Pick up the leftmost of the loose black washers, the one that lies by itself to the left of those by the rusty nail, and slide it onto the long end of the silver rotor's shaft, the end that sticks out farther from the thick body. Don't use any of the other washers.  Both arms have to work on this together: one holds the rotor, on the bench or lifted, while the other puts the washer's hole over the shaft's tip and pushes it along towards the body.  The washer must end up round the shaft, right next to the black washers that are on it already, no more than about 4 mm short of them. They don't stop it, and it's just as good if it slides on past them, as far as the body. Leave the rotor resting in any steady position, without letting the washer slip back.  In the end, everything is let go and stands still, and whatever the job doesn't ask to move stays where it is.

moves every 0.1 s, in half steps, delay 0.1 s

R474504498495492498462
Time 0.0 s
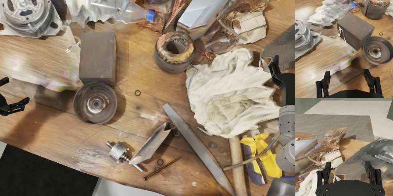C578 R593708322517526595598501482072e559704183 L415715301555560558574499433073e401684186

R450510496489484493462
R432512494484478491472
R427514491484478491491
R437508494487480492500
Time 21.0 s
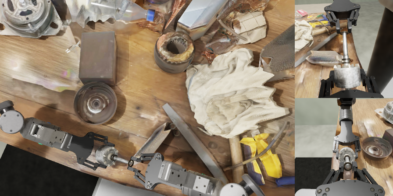C578 R487716255410532529531500595018e597684174 L473732258590529469468499405053e373653241

R489510504501500504490
R491508503
R492508503503500508490
R491508503504500511490
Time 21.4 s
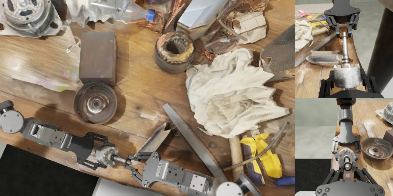C578 R486717256409529530531500595018e595686174 L473732258590529469468499405053e373653241

R492510501501500508490
R491508499503500508490
R490508501504500511490
R492510501501500510490
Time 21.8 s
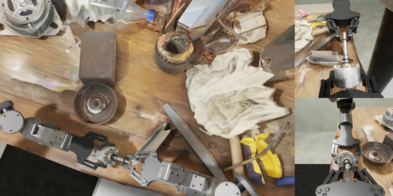C578 R484719257407522530531499595018e593687174 L474732258590529469468500405053e373653241

R492510501501500510490
R489510499503500514490
R491508499501500510490
R492510501501500508490
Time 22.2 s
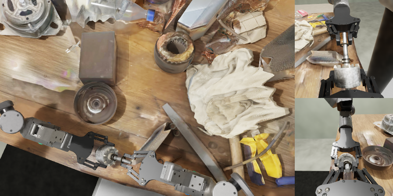C578 R483720257406514531531500595018e590690174 L473732258590529469468500405053e373653241

R490508501503498509490
R492510501502500506490
R492508501
R490508501501500504490
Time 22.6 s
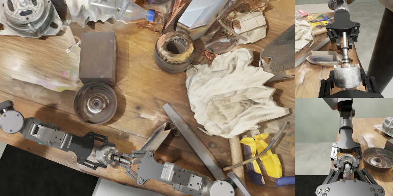C578 R481722258405509531531499595018e588692175 L473732258590529469468500405053e373653241

R492506501
R492508501
R490508501
R490508501
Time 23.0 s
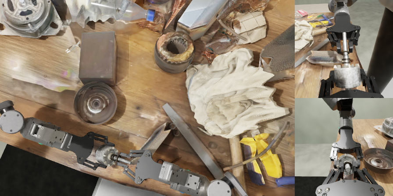C578 R480723258405508531531500595018e586693175 L473732258590529469468500405053e373653241

R491506503
R491508503
R492506503
R496502501
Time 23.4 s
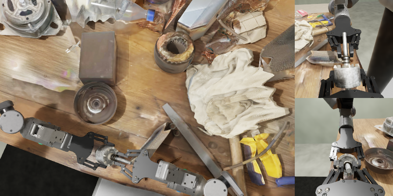C578 R478725259405508531531500595018e585694176 L473732258590529469468499405053e373653241

hold
hold
hold
R500500500500500500526
R502500499500500500526
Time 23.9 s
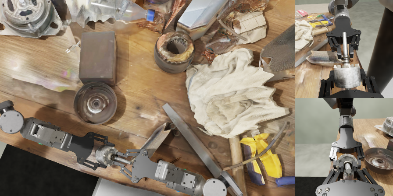C578 R478725259405508531531500595020e585694176 L473732258590529469468499405053e373653241

R502500499500500500521
R502500499500500500505
hold
hold
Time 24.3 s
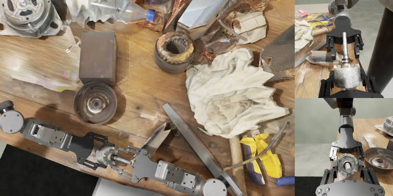C578 R478725259405508531531500595043e586693175 L473732258590529469468499405053e373653241

hold
R535500490498500501500e518486485
R612496468e556452453
R668490449e580420432
R643490453e567424443
R566496475e531460474
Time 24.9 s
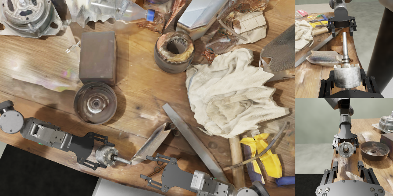C578 R500723252405507531531500595043e595685168 L473732258590529469468499405053e373653241

R512498492
hold
hold
hold
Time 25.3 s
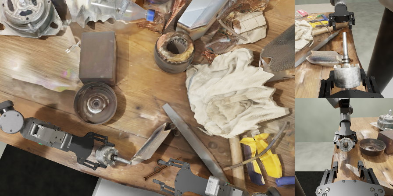C578 R505722250405508531531500595043e598681166 L473732258590529469468499405053e373652242

hold
L491502505504498511490
L482504508507498521490
L474504509509500526490
L472506505509500526490
L474506505508500525490
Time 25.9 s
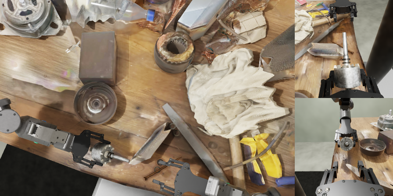C578 R505722250405508531531500595043e598681166 L470733260586543472469500405053e373642246

L478510503506502523490
L482514502505502521490
L484512503506500519490
L485508505506498517490
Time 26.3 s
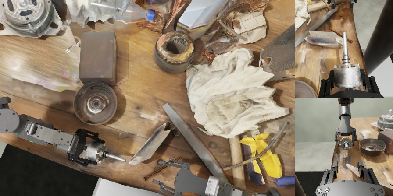C578 R505722250405508531531500595043e598681166 L466736261578558474469499405053e375631251

L487510505506500517490
L491512505505500515490
L493510504506500513490
L494508506506500511490
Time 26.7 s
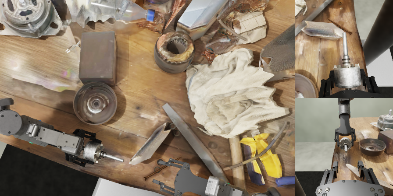C578 R505722250405508531531500595043e598681166 L463738261571567477470499405053e376626254

L493508504504500511490
L496508506503500509490
L498506507504500507490
L498506505504500507490
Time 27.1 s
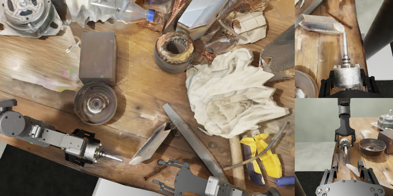C578 R505722250405508531531500595043e598681166 L462740261566572478470499405053e377625254

L498506505504500507490
L498508505505500509490
L498508507505500509490
L499508504503500509490
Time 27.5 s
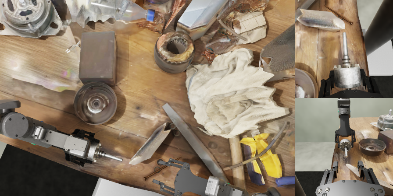C578 R505722250405508531531500595043e598681166 L461741262561576480470499405053e377625254

L498508505503500509490
L499508503503500508490
L499508503504500507490
L499508503504500507490
